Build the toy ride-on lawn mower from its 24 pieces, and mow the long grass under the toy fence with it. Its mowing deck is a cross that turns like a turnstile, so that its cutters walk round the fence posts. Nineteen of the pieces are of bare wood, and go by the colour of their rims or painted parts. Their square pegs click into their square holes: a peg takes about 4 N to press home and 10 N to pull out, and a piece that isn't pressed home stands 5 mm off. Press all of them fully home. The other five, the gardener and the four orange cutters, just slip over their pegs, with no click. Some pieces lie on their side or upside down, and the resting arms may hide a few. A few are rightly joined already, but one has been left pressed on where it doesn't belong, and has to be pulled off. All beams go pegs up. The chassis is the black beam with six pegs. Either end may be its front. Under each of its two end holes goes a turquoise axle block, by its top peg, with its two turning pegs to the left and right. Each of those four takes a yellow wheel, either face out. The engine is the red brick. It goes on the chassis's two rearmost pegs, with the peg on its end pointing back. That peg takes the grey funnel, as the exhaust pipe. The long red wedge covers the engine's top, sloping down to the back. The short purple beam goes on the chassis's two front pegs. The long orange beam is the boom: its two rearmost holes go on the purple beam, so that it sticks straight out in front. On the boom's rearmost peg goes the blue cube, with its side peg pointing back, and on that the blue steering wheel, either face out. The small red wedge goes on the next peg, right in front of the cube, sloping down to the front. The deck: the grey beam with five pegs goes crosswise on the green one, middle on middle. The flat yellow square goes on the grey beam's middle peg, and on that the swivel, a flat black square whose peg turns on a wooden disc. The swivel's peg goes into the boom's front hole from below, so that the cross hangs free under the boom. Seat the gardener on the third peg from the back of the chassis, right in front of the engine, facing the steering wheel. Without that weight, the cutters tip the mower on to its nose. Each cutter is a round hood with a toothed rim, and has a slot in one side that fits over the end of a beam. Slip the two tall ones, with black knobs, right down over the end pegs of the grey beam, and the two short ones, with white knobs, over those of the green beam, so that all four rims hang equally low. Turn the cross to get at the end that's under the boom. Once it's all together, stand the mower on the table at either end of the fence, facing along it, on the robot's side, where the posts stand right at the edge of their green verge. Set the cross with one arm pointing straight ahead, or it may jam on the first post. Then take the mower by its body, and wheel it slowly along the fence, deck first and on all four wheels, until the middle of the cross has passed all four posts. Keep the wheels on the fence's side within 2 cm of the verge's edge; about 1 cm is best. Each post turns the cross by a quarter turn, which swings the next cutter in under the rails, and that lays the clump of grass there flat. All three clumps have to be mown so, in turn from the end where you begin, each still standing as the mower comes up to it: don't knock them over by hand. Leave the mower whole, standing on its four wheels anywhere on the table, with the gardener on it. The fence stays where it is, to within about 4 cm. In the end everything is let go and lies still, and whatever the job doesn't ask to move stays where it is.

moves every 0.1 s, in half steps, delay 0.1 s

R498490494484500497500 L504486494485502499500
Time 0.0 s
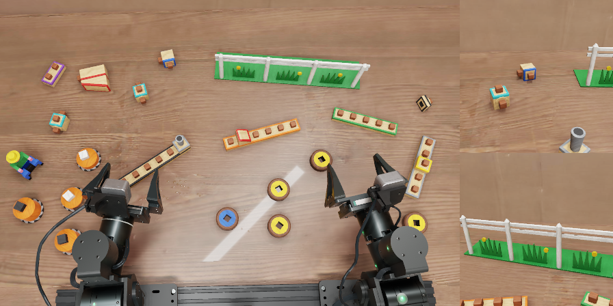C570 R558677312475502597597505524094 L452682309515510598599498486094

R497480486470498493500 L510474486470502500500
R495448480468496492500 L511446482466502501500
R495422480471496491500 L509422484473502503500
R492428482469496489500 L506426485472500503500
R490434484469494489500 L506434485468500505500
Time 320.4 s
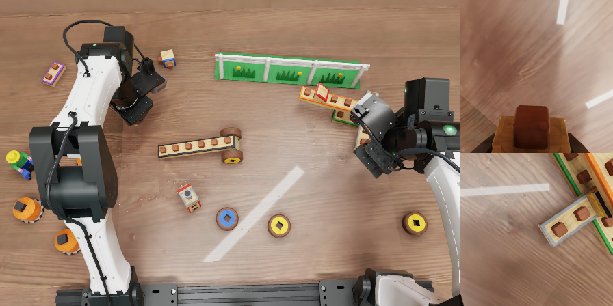C570 R573685323494593536574480564078 L444713349500600501577501436031

L505528484496506499490
L503532484496506499490
L501534483494506500490
L501536483494504500490
L501538483494504500490
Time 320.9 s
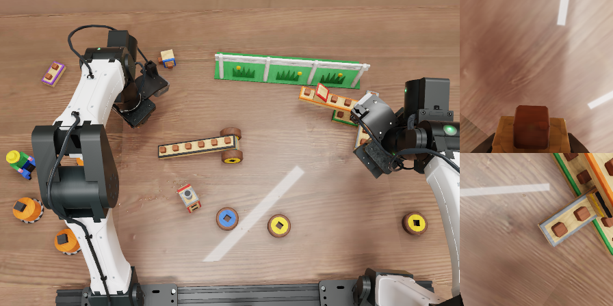C570 R573685323494593536574480564078 L444715349500600503576502435031

L501536478492504501490
L501532478492504501490
L500530481492504501490
L502528480492504501490
L502528480492504501490
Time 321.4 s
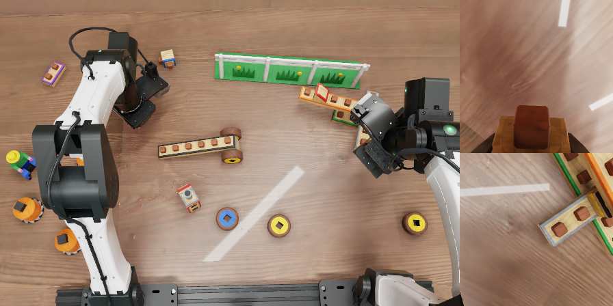C570 R573685323494593536574480564078 L444716349500600503576502435031

L500528481492504501490
L501524485492504501490
L501518491494502500490
L500514494
L500514494
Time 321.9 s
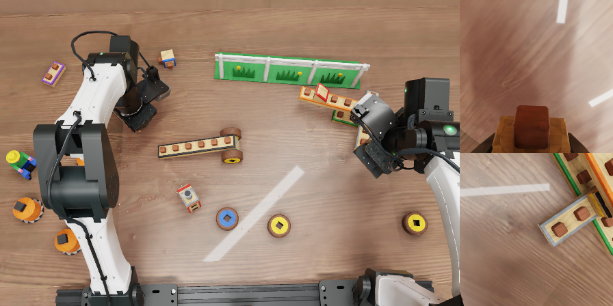C570 R573685323494593536574480564078 L445718347499600501575501434031

L500514494
L501510496
L499504498
hold
hold
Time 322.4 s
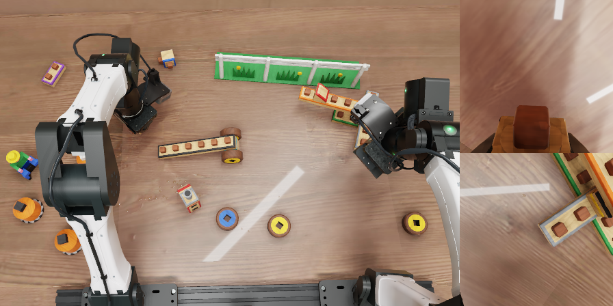C570 R573685323494593536574480564078 L445720347499600499575500433031

hold
L502512495498500501490
L505524490494500500490
L501526489494500500490
L496522495
L496508506504498501490
L494498515508498499490
L495496510506498500528
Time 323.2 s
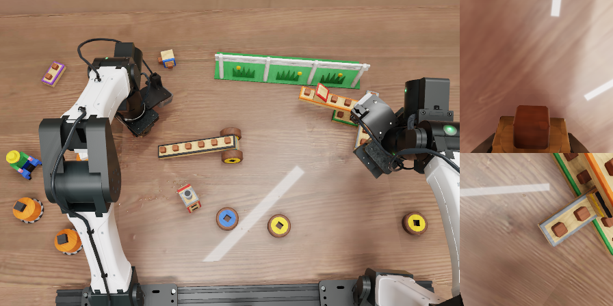C570 R573685323494593536574480564078 L445724346500600498574499433031

L496494506504498501528
L495494504503498501522
L495494504
L495494504
L495494504
L497494503
L497494503
L498474511506498500500
L498454518510500499500
L498434520510500499500
L501416521513500500500
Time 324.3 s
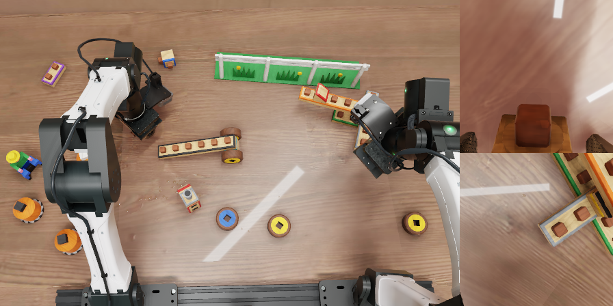C570 R573685323494593536574480564078 L445723346499600497574498433058

L502404518514500491500
L501404510515498482500
L501414508524496471500
L496424508531496460500
L496438495533496453500
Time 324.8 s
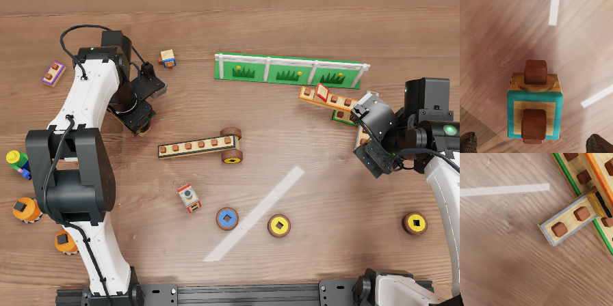C570 R573685323494593536574480564078 L443710347508600505576497435058

L499456484532498451500
L500468477532500451500
L502472474534502452500
L500470475540504455500
L500470475542504456500
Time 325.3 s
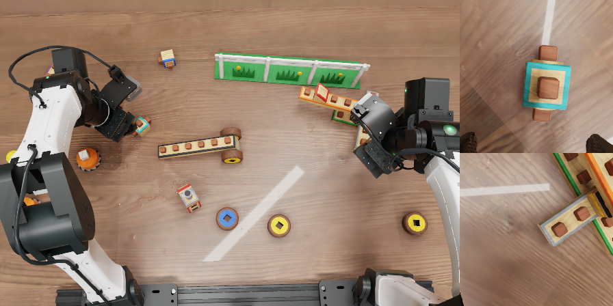C570 R573685323494593536574480564078 L438707343531591526578491439058

L502470476545504457500
L502472474548506460500
L504472473548506462500
L502470474550508466500
L505474477552510467500
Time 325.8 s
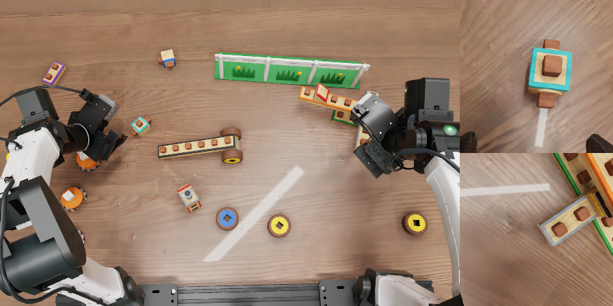C570 R573685323494593536574480564078 L433708338546573551579493439058

L508478480552512472500
L513478483538512476500
L521478493526512483500
L522480503520510489500
L523488505514508491500
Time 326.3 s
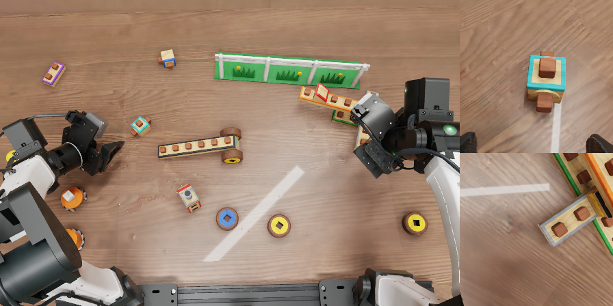C570 R573685323494593536574480564078 L433707336553556563577500436058

L525496504509508490500
L525500504507506489500
L526504502504506488500
L527504497500506487500
L522502497498506488500
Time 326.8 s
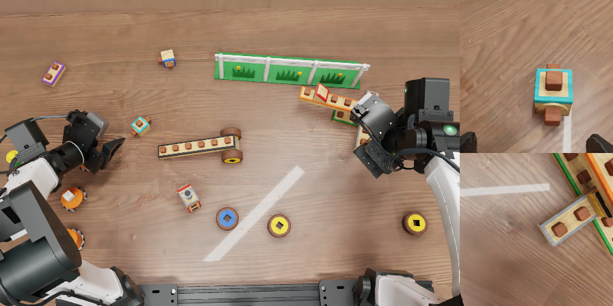C570 R573685323494593536574480564078 L433708338553553566576504435058

L520498497501506489500
L520498495501506489500
L520496495501506489500
L518496498501506489500
L516498497499504492500
L509500497500502494500
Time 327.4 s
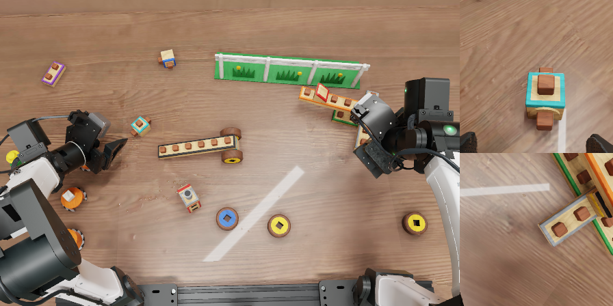C570 R573685323494593536574480564078 L435708338556551565575501434058

L506500498
hold
hold
hold
hold
